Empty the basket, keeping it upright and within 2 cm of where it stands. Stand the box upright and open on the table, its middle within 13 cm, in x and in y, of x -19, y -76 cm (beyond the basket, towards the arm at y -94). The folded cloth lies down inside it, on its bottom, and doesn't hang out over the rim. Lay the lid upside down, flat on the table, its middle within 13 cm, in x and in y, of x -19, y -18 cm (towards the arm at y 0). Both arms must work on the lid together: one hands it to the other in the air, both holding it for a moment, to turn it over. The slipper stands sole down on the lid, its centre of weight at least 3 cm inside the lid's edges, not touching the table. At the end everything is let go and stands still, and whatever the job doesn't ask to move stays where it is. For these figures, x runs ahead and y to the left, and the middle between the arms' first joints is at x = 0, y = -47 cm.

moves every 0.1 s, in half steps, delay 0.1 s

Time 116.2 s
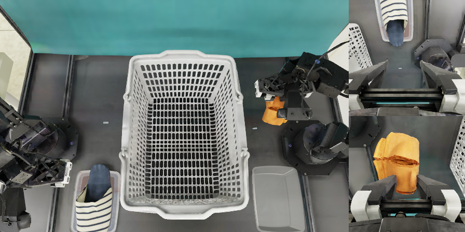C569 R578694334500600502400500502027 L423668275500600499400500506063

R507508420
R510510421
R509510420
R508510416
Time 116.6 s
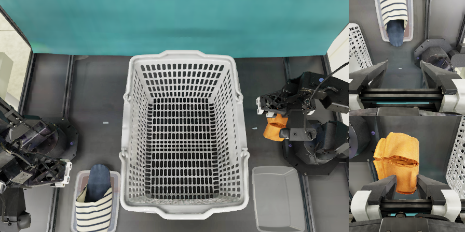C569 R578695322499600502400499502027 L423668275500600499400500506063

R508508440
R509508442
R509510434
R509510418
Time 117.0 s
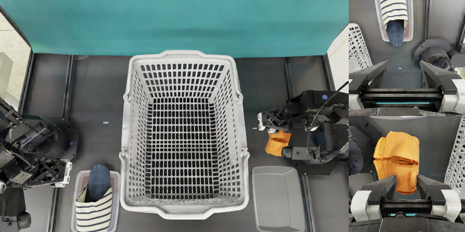C569 R578695310499600502400499502027 L423668275500600499400500506063

R508508440
R507510443
R503510435
R503510419
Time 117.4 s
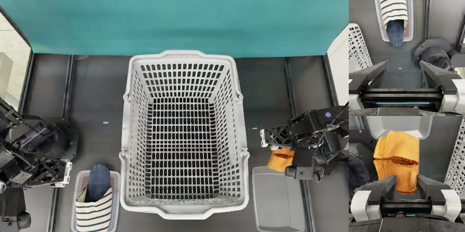C569 R579696298500600502400500502027 L423668275500600499400500506063

R502504440
R500502442
R498502435
R498502418
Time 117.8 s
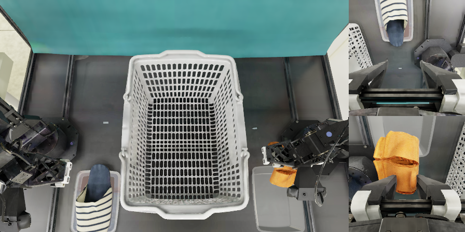C569 R579697287501600502400501502027 L423668275500600499400500506063

R499502438
R498508441
R496512435
R497516420
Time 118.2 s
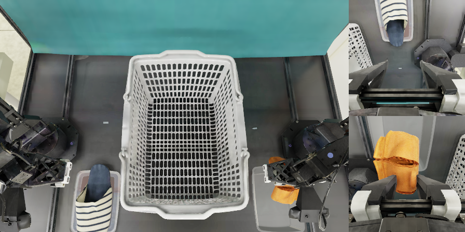C569 R578698274501600503400501502027 L423668275500600499400500506063

R498510443
R500532465
R498556476
R501576479
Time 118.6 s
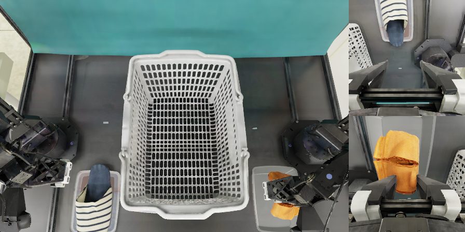C569 R577704265500600502400500501027 L423668275500600499400500506063

R505554488
R506556499
R505570503
R505560505
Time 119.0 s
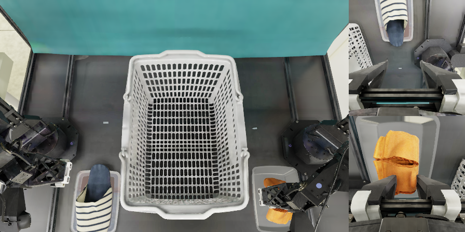C569 R577713263500600502400500500027 L423668275500600499400500506063

R505554505
R505556505
R505562505
R505562505
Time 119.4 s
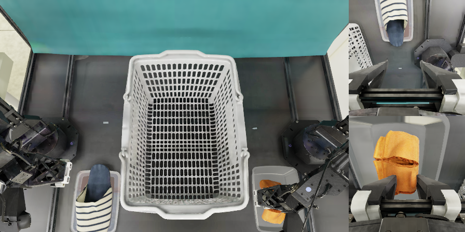C569 R577724263500600502400500500027 L423668275500600499400500506063

R506560507
R508556506
R508536506
R506516507
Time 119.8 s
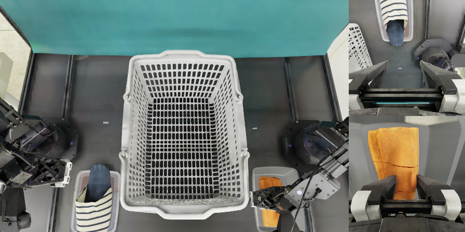C569 R577733263500600502400500500027 L423668275500600499400500506063

R508506506500502500514
R508504506500502500514
R508504506500502498511
R508504508
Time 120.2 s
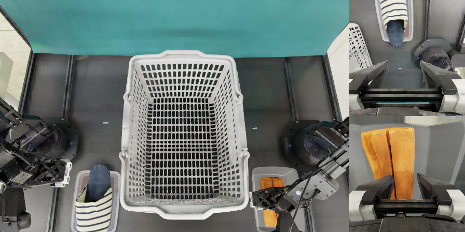C569 R577734263500600502400500501039 L423668275500600499400500506063

R508504508
R506502509
R506502509
R506502509
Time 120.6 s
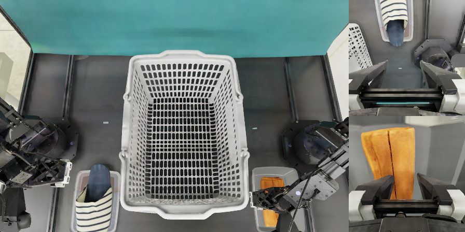C569 R577734263500600502400500501039 L423668275500600499400500506063

R506502509
R506484509
R504466507
R501452504
